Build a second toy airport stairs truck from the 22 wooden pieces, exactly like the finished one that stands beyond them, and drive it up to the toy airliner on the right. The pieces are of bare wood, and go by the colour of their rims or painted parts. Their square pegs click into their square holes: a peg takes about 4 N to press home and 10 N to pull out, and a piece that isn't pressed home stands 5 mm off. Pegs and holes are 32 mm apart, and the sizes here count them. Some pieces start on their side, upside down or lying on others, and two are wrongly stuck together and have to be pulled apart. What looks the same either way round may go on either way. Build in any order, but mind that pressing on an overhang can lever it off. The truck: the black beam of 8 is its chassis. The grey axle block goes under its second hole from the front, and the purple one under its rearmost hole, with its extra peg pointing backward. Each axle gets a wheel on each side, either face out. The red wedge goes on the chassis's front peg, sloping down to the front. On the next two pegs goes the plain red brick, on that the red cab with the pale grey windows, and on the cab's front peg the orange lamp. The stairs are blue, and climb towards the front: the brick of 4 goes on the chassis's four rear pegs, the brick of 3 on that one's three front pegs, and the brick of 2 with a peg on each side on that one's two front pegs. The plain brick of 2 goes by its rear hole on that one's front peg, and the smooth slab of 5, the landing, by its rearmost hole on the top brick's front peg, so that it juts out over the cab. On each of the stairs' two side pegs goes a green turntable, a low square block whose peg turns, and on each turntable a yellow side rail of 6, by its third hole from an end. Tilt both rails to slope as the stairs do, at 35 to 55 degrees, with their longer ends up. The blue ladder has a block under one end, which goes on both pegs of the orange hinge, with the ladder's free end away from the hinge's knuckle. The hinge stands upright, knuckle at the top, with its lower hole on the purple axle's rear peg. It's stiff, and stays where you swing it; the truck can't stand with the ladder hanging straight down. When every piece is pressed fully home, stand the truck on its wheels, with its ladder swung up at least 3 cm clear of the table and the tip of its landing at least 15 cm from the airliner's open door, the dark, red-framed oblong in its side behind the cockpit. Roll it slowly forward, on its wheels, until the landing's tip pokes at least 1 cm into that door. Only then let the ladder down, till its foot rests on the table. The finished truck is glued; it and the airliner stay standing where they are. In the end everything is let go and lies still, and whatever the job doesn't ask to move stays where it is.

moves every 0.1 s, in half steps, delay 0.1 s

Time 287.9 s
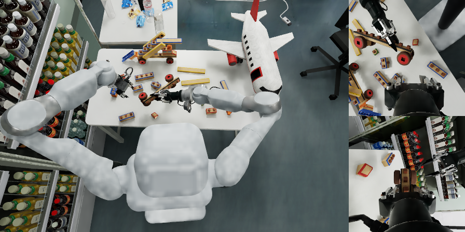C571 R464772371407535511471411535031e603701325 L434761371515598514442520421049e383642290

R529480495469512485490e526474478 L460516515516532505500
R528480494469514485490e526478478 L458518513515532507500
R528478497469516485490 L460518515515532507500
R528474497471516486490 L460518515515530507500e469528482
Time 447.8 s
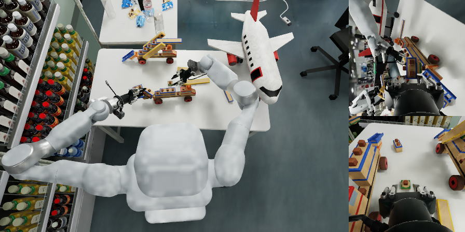C571 R492800409429571497496500600047e579705339 L457761376562552559464586462031e355692264

R490510501
R490510501
R488508500
R488508500
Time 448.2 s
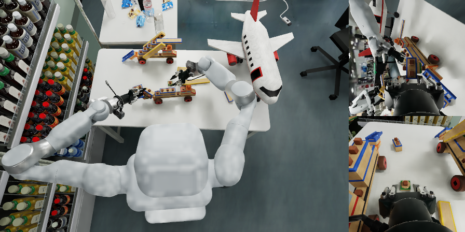C571 R490802409430571497496500600047e578706339 L457761376562552559464586462031e355692264

R494504501500500500460
R499500502500502500460
R500498500500502500464
R501498498500500500471
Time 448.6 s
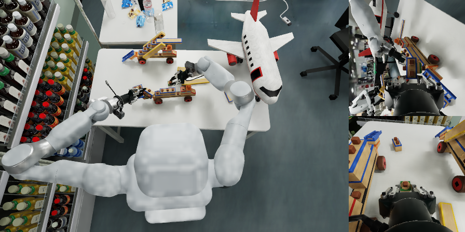C571 R489803409430571498496499600030e577707339 L457761376562552559464586462031e355692264

R500498500499500502470
R500498500499500502471
hold
hold
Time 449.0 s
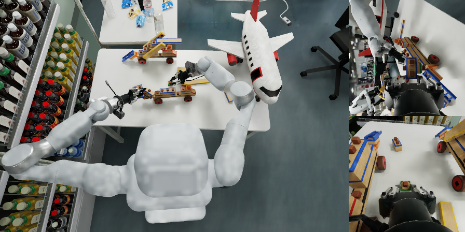C571 R489802409429571498496500600030e577707339 L457761376562552559464586462031e355692264

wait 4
R500480500498502499490
R500460500497504501490
R493424507492512505490
R487408509486520507490
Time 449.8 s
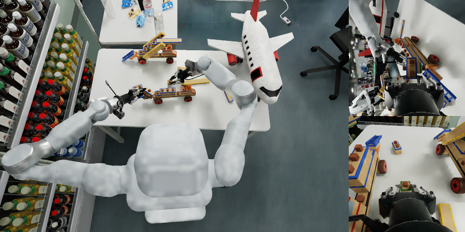C571 R488795409429570498501504600030e580703339 L457761376562552559464586462031e355692264

R475394510487520509490
R469396511487520509490
R465396503486520510490e525482490
R466398497485520509490e528488487
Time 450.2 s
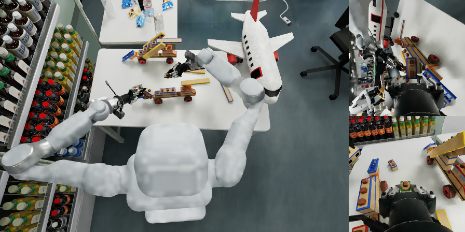C571 R483775411425566502516515598030e585697337 L457761376562552559464586462031e355692264

R465402473485518509490
R462408452486518510490
R468424427485516509490
R472436411485516509490
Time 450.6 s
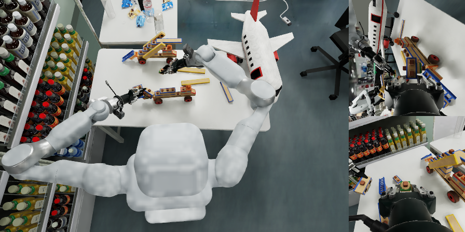C571 R477759406421561506528526592030e592694333 L457761376562552559464586462031e355692264

R477452414487514509490
R482466417487510509490e541478469
R485476426488508507490e531470475
R489480431490508505490
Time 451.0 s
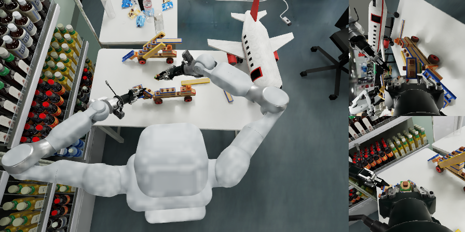C571 R472749389418556509536539585030e603693325 L457761376562552559464586462031e355692264

R487482432490510505490
R486484436490508505490
R489488450493504503490e514476485
R491502466496504502490e504472493
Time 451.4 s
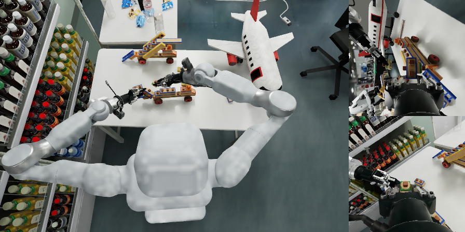C571 R470746378417554510539545580030e607691322 L457761376562552559464586462031e355692264

R493514474497504501490
R495520475494502501490
R496514481
R497514486497504501490e498484499
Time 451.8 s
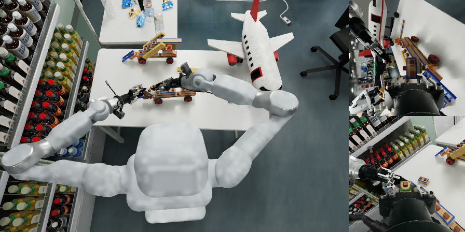C571 R468747373416553511540548578030e607688321 L457761376562552559464586462031e355692264

R496510488e497478501
R495510485
R494510487499500502490
R495510485497502501490
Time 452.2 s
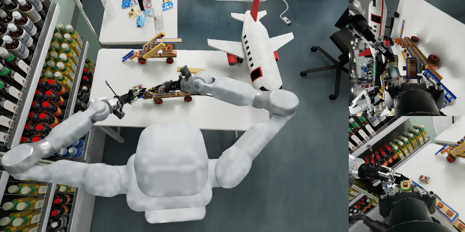C571 R466749371415552512541549577030e607686321 L457761376562552559464586462031e355692264

R498510489
R499502494e497490501
Re497490501
hold
